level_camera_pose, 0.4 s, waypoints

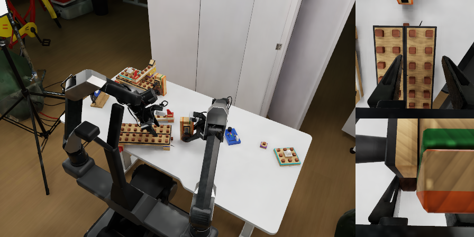R 55 982 907, -76 65 4, 7 1 100, 51. L -102 929 894, 50 87 -3, -5 0 -100, 60. Camera 1042, 0 69 72, 100 0 0
R514745477424565504507501600051 L475732474550587497495500400060

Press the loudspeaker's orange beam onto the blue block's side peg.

R513746477423564504506501600010
